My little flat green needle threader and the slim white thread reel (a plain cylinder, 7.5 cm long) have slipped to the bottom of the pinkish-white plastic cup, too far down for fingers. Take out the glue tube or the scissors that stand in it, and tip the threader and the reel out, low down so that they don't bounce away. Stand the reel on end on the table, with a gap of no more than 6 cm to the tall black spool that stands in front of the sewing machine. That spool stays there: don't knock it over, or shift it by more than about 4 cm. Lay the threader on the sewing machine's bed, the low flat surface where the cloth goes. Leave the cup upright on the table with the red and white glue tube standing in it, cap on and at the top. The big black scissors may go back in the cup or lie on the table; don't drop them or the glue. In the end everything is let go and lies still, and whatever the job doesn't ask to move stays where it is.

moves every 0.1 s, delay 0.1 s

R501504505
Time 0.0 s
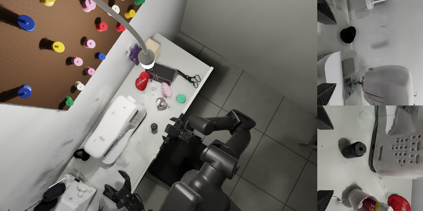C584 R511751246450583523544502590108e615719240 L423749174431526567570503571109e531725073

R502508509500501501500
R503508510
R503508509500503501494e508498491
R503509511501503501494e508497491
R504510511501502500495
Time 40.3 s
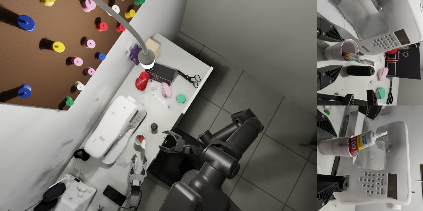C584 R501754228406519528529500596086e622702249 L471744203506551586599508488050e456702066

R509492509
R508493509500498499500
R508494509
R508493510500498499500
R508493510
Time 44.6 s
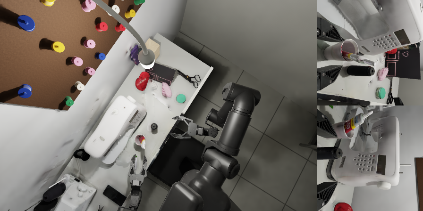C584 R516740248405524517518501598086e594665279 L472745202507552585599508488050e455702067

L492505494490498501500
L491508490486498501500
L487508490484498502500
L485508491484498501500
L484508492484498501500
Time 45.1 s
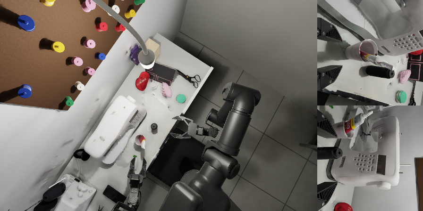C584 R516740248405524517518501598086e594665279 L469752196504572569599504489050e450708076

L485509490483498501500
L487511490483498501500e468482536
L486513490482498501500e468471531
L486516489481498501500
L488516492481498501500
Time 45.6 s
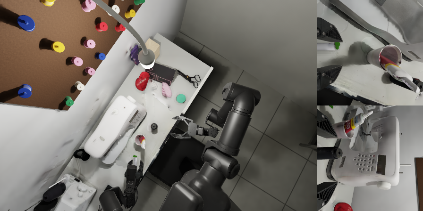C584 R516740248405524517518501598086e594665279 L464758190502590543600502492050e439706095

L491518491481498501500
L491518492481497500500e482473534
L491518491481497500500e484471534
L488517491482498502500
L490518491482498501500
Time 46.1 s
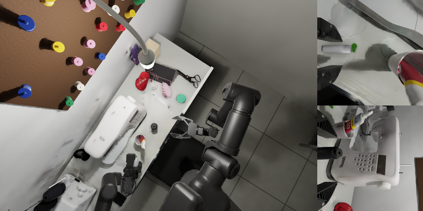C584 R516740248405524517518501598086e594665279 L461768184500600508600500496050e430694115

L492517492483497500500e494478538
L492511495488498501500e495477528
L491508498491499502500
L495509498492499501500
L497509498493499501500
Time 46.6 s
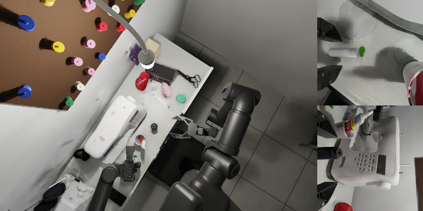C584 R516740248405524517518501598086e594665279 L459775182500599486600500498050e429687129

L497507498494499500500e501487519
L497506499494499500500e501485518
L494505500495499502500
L497506500495498501500
L498506500496499500500
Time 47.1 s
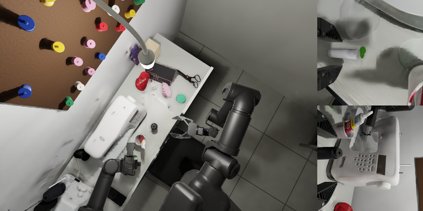C584 R516740248405524517518501598086e594665279 L458778181500597476600500500050e430685137

L498503501
Le500495503
Le499495501
L498499501
L498499501
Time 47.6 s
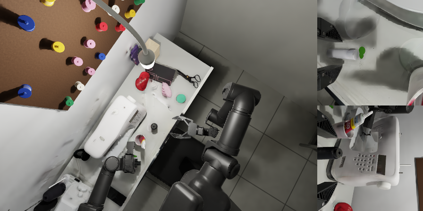C584 R516740248405524517518501598086e594665279 L458779181500597475600500500050e431684140

hold
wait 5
L501504500
L501508500
L504514500
L505518500501500500500
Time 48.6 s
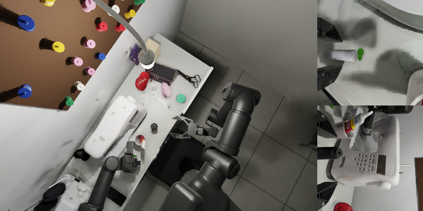C584 R516740248405524517518501598086e594665279 L457782181499597475600501500050e431685140

L505517500
L505513499e502504503
L503506500500500499460e501499504
L501501499500501500460
L500500499500501500460
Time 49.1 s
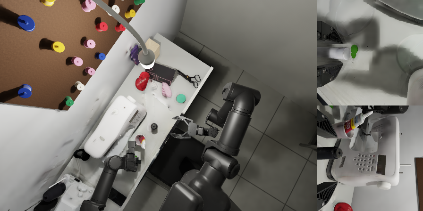C584 R516740248405524517518501598086e594665279 L459787182500597476600500500032e432688140

L501500499500500500477
L501500500500500500478
L501500500500500500478
hold
L500490499
L500480499
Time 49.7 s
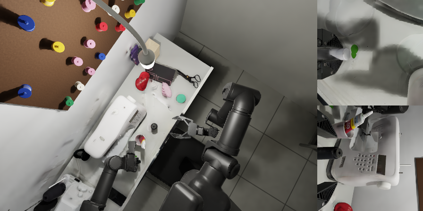C584 R516740248405524517518501598086e594665279 L459786181500597476600500499023e431687140

L498475501
L498475501
L498485501
L498495501
hold
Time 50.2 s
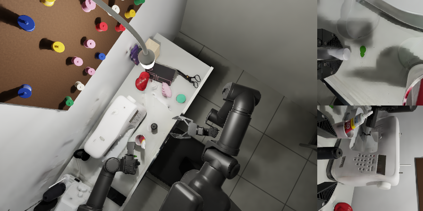C584 R516740248405524517518501598086e594665279 L459777181500597476600500499023e430681139

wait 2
L501500501502500500490
L502499502505500500490
L506498505511501499490
L510497507515501499490
L513496507518501498490
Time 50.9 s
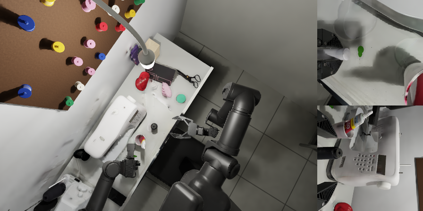C584 R516740248405524517518501598086e594665279 L459776183499599487600501499023e429682132

L513495508519501498490
L513495507519501498490
L513495507519502498490
L513495507519502498490
L513494507519501498490
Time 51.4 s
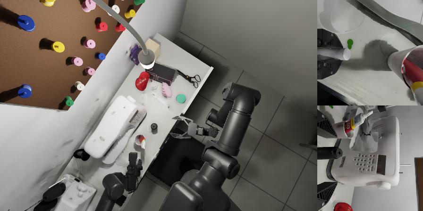C584 R516740248405524517518501598086e594665279 L464774187502598520600499496023e429689110

L513494506518501498490
L513495506518501498490
L513495506518501498490
L513495504518501498490
L515496507518502498490
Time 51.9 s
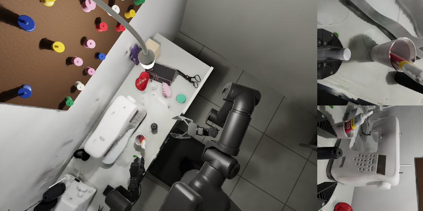C584 R516740248405524517518501598086e594665279 L469771192505584555600499493023e436693088

L519498508518502498490
L525501515517501498490
L529504519515501497490
L524504516510501497490
L522505516509501498490
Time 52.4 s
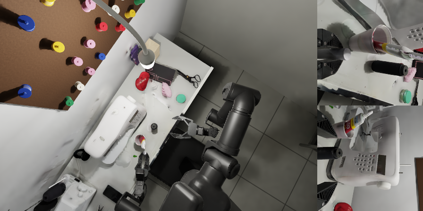C584 R516740248405524517518501598086e594665279 L478770200508566575600499491023e442697080

L523503523512501499490e510528507
L525505521511501498490e511528507
L525505521511501498490
L525503524513501499490
L524504521511501498490
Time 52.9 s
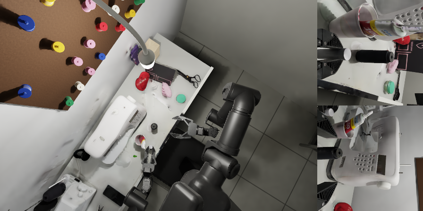C584 R516740248405524517518501598086e594665279 L490770213510546588599500489023e446711085

L523506521511501498490
L520505523511501499490
L520506520509501499490
L511504511505500500490e512515506
L506504510503500500490e510512505
